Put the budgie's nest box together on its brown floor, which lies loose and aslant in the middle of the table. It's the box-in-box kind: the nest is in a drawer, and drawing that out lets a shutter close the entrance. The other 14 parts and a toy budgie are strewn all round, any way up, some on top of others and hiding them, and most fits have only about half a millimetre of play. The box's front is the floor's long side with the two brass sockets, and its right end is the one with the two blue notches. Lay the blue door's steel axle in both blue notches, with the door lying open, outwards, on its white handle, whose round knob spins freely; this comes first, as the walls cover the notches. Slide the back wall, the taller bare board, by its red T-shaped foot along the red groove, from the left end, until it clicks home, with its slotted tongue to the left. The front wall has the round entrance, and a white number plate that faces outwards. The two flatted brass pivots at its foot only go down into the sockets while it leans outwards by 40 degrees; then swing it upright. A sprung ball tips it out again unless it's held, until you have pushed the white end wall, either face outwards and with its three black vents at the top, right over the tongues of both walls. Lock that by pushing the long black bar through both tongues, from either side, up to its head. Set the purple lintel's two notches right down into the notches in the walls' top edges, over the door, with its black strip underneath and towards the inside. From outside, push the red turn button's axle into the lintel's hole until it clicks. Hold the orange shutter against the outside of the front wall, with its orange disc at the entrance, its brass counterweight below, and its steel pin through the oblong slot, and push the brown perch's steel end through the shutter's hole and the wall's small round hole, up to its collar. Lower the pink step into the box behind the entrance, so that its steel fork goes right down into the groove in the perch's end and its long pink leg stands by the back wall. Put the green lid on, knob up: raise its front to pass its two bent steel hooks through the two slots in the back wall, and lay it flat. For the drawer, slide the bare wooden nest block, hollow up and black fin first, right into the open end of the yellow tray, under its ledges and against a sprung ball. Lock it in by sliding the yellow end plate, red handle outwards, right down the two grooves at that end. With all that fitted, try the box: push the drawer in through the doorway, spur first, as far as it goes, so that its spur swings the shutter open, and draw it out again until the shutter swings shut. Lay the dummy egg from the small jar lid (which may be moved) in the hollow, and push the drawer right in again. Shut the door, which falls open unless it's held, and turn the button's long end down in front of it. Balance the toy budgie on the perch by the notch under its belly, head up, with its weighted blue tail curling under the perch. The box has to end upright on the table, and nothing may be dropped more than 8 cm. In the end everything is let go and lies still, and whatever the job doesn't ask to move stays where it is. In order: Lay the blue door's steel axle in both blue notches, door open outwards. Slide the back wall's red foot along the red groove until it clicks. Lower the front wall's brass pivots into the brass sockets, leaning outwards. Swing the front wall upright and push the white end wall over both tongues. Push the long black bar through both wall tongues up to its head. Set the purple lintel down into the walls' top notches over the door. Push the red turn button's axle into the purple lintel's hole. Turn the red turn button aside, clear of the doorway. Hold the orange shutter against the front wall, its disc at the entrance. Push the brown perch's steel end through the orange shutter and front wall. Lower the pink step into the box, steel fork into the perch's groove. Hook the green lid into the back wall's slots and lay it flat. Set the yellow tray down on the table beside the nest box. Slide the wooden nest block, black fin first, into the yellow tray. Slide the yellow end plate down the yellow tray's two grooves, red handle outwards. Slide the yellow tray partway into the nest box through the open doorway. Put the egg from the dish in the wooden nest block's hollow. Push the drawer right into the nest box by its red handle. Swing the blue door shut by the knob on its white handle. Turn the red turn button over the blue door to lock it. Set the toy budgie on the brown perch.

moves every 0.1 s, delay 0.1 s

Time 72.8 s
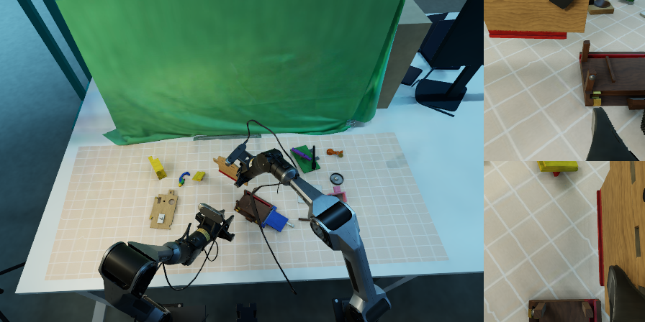C556 R495735390457585530556499583006 L486741355548548573584498446032

R501509500 L507512516
R501509499502500499495 L507512515
R501507499 L506511513
R501503499 L504509511
